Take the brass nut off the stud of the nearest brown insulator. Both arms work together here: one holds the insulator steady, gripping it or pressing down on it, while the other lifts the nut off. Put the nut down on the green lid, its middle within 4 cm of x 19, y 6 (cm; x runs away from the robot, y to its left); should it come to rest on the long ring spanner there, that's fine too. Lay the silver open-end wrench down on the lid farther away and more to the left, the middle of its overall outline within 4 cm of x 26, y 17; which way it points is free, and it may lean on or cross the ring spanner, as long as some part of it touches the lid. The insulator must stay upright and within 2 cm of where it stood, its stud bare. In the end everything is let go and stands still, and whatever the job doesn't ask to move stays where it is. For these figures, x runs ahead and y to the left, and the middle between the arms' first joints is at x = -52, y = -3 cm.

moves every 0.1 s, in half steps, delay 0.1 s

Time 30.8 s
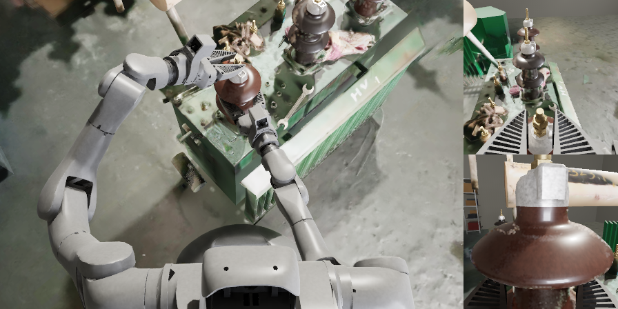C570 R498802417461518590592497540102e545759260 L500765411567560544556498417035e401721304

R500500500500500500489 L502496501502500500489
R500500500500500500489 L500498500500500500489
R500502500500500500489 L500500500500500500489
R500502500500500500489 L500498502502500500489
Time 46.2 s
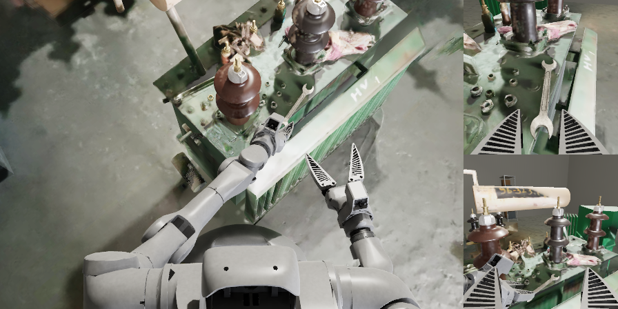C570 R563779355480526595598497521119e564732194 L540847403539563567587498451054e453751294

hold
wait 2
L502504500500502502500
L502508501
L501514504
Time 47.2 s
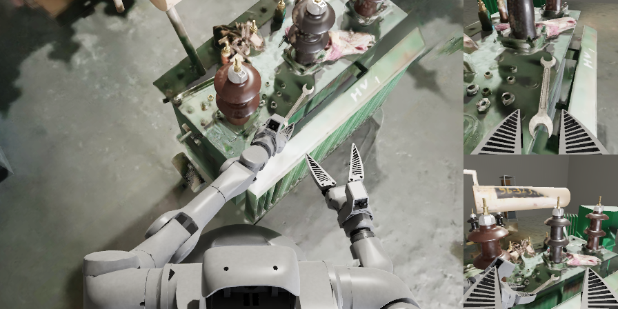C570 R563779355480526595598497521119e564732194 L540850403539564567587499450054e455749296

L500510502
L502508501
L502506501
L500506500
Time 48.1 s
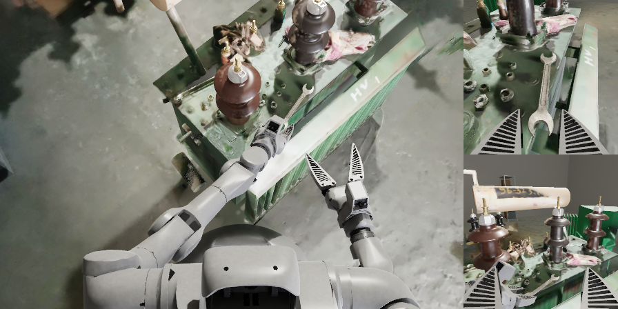C570 R563779355480526595598497521119e564732194 L540852404539564567587499450054e457748298

L500500500500500500460
L500500500500500500465
L500500500500500500465
L500500500500500500465
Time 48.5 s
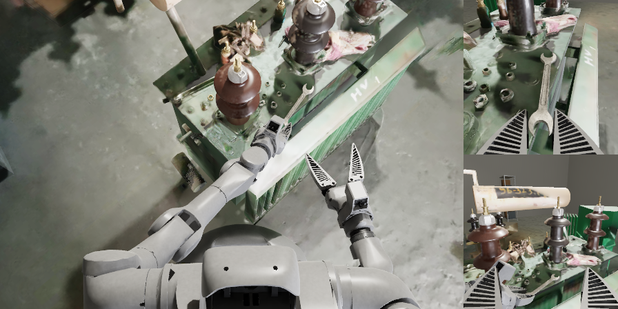C570 R563779355480526595598497521119e564732194 L541852404539564567587499450035e456748297

L501490498
L501480494
L495466489
L492458483
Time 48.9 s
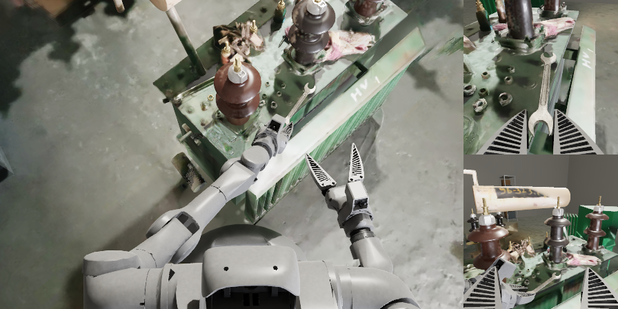C570 R563779355480526595598497521119e564732194 L541849403539563567586499450035e455750296

L492464485
L495476489
L495490495
L496496499
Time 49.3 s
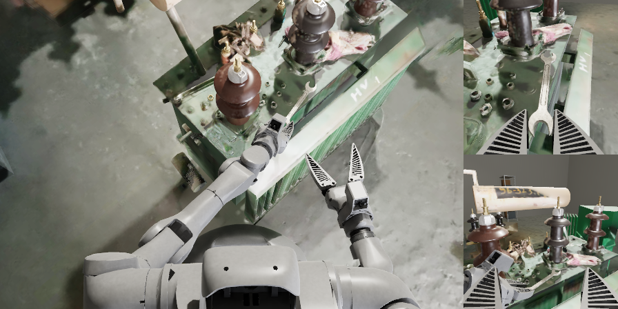C570 R563779355480526595598497521119e564732194 L541842401539563567586499450035e451752291

L496500499
hold
hold
hold
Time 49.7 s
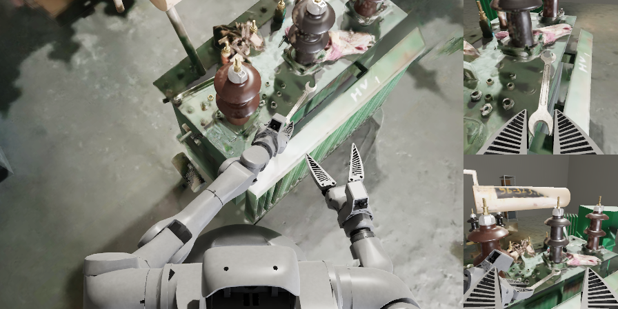C570 R563779355480526595598497521119e564732194 L541842400539563567586499450035e450753291

hold
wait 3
L489496488
L480492478498498500490
L465490459498494500490
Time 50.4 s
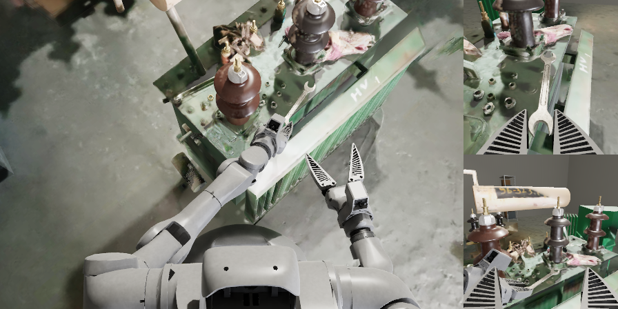C570 R563779355480526595598497521119e564732194 L539841399539564567587499451035e448754288

L456488447498492500490
L458494446498494500490
L458498444498494500490
L453500441496492501490
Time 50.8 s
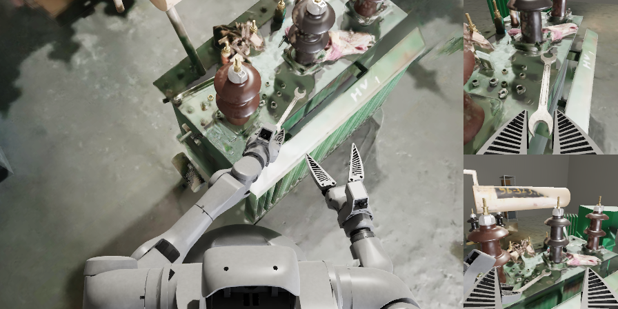C570 R563779355480526595598497521119e564732194 L531838391535564568589499455035e442757278

L452502437496492501490
L472504459
L470506460498496500490
L458502453498492500490
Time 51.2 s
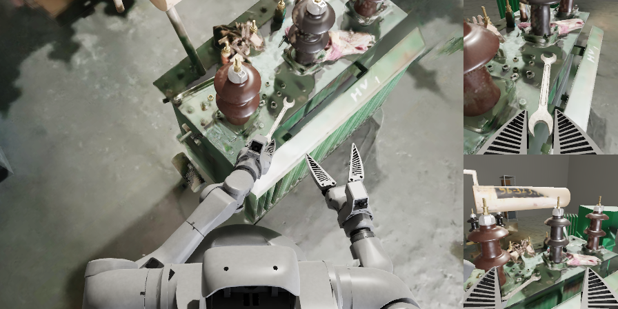C570 R563779355480526595598497521119e564732194 L523838381532565569591498459035e437759268

L453504439498492500490
L473506457
L469506458498496500490
L458500453498492500490e486498440
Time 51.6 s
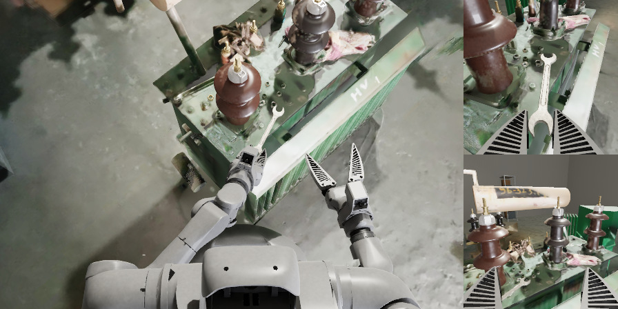C570 R563779355480526595598497521119e564732194 L516838372529566570593498463035e432759258

L453502441498492500490e483494430
L473504457
L470504460498496500490
L457500457498492500490
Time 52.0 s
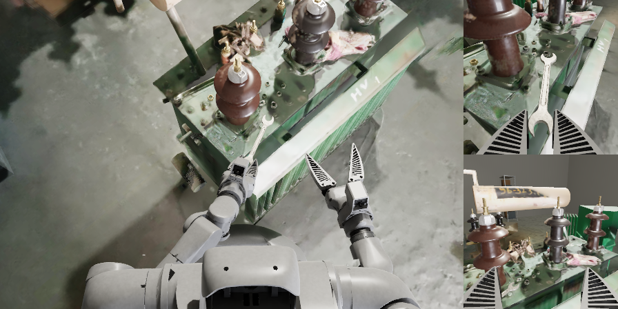C570 R563779355480526595598497521119e564732194 L508838363525567570595498468035e429758247

L452502444498492500490
L472502461
L465502467498494500490
L447500469498492500490
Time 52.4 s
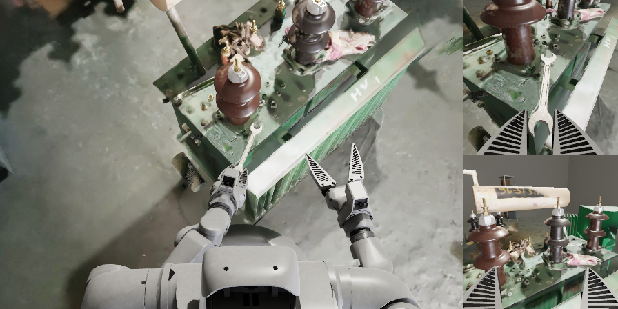C570 R563779355480526595598497521119e564732194 L500838355522568570596498472035e425756239

L442502463498492500490
L439502478498492500490
L433502494498492500490
L435500503500492500490
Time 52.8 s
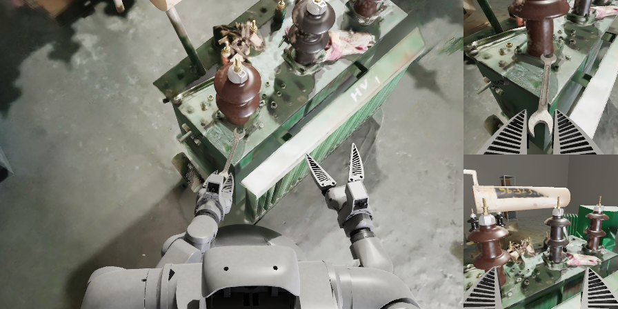C570 R563779355480526595598497521119e564732194 L485838351516569571598499480035e420752232

L445500519498492500490
L449500537498492500490
L453496546500492500490
L464500554500492500490
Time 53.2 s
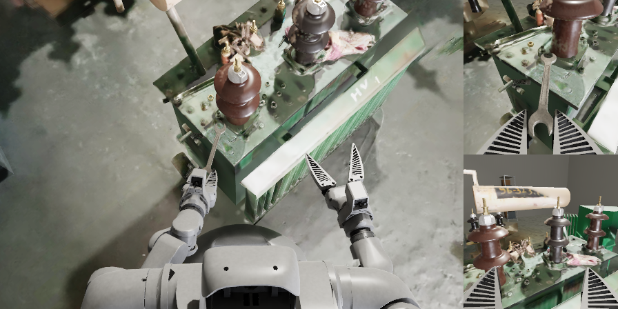C570 R563779355480526595598497521119e564732194 L474838356511569571599499485035e418751232

L469502561498492500490
L472498571498492500490
L485498547
L485498547500496500490e521514528
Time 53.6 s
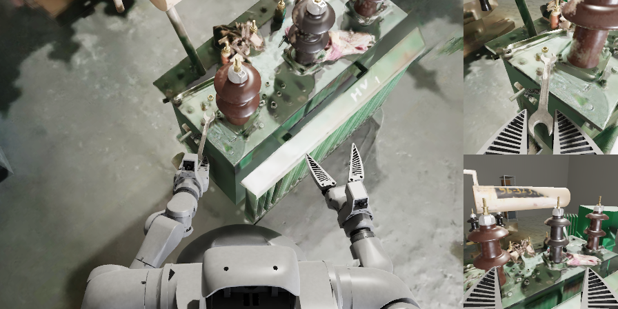C570 R563779355480526595598497521119e564732194 L468838368507570571600499491035e420754240

L479502559498494500490e524516540
L477498574500492500490
L487496550
L487498548500494500490
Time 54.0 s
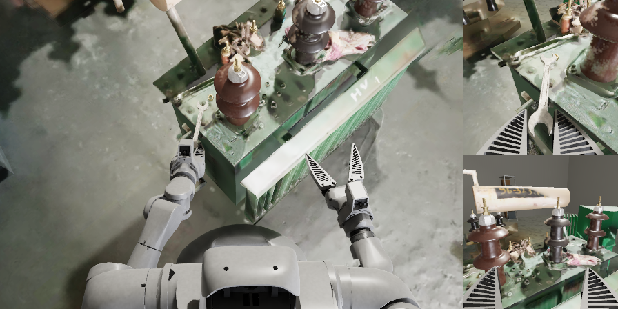C570 R563779355480526595598497521119e564732194 L463838379504570571600500495035e423757248

L481502558498492499490
L475496574498492500490
L485496549
L485496551500494500490
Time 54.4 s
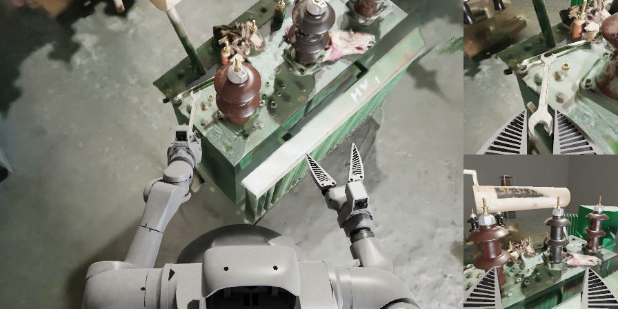C570 R563779355480526595598497521119e564732194 L460838388501572570600500499035e426758256

L480500560498492500490
L477494574500492500490
L487494548
L487494550500494500490
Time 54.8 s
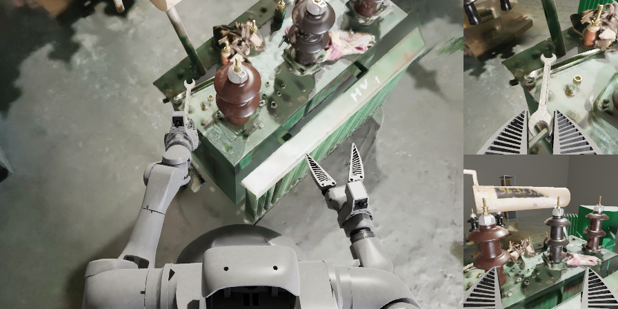C570 R563779355480526595598497521119e564732194 L455838400497572569600500504035e428757268

L484496563498494500490
L480490573500492500490
L489500575500494500490
L498510577
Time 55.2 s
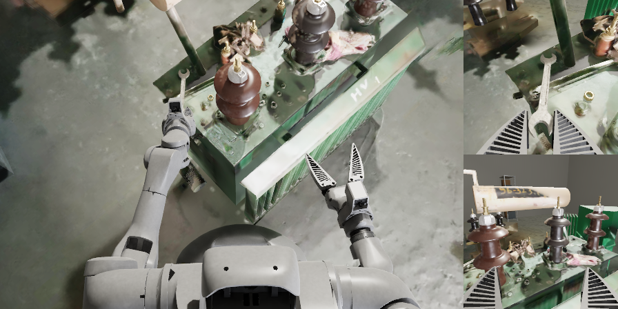C570 R563779355480526595598497521119e564732194 L452839412493573568600501509035e430755278

L502506559500498500490
L506512552
L513524553
L515524544
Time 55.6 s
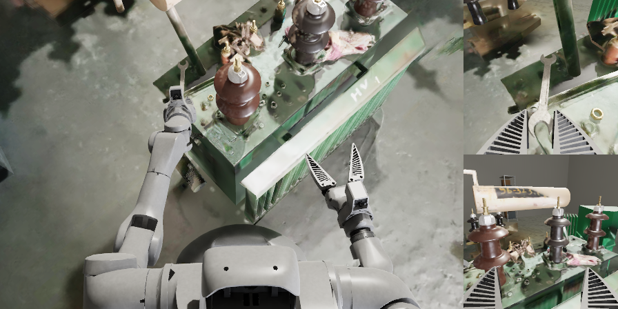C570 R563779355480526595598497521119e564732194 L452844422493574567599501510035e433752290

L512516532
L509510519
L505506511
L505504505502502500515
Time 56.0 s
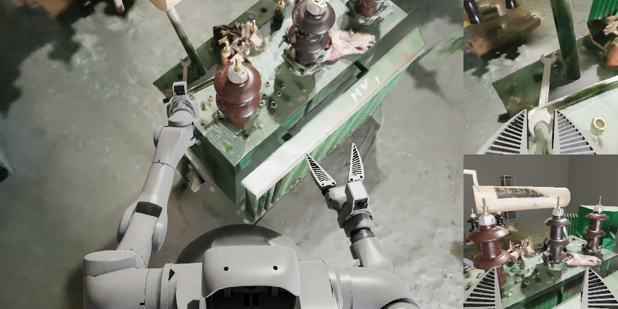C570 R563779355480526595598497521119e564732194 L453846426492573568599500511035e435749295

L504502501500502500515
L502500501500500502515
L502502500500500502505
hold
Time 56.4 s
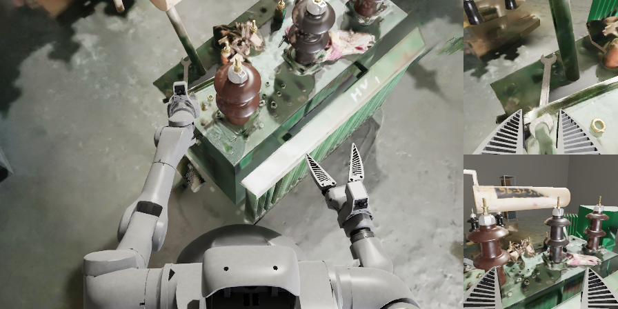C570 R563779355480526595598497521119e564732194 L454846427493573568599500511048e435749296

hold
hold
L498482492
L497462486
L493434473
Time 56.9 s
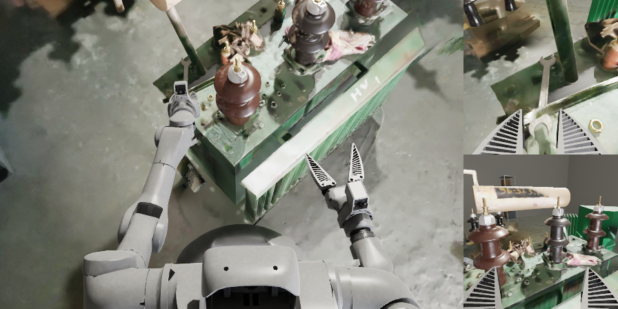C570 R563779355480526595598497521119e564732194 L454842426492573568599501510048e435750293

L493416461
L494416456
L496426458e504520456
L498460474e508512473
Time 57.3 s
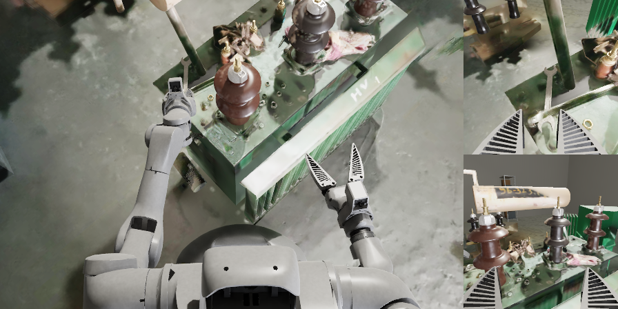C570 R563779355480526595598497521119e564732194 L452827419492573568599501511048e433753286

L505490488
hold
hold
hold
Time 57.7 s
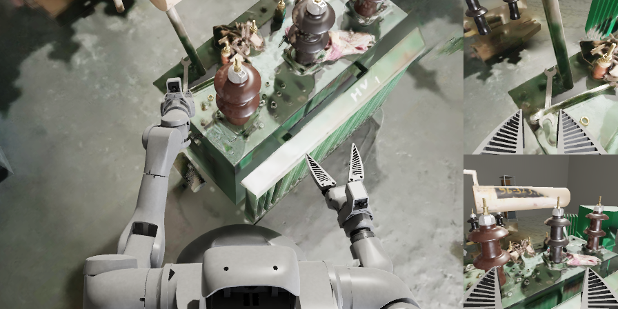C570 R563779355480526595598497521119e564732194 L453824417493573568599501510048e434755283

hold
hold
hold
hold
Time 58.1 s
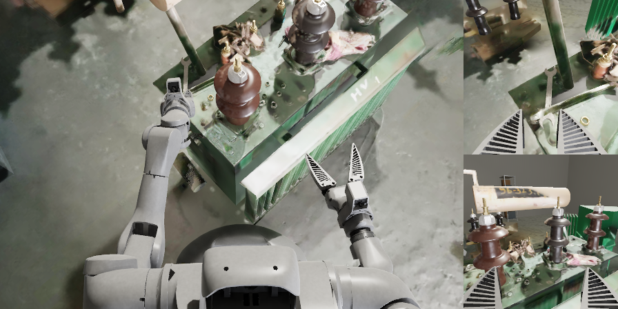C570 R563779355480526595598497521119e564732194 L452824417492573568599501510048e434755283

hold
hold
hold
hold
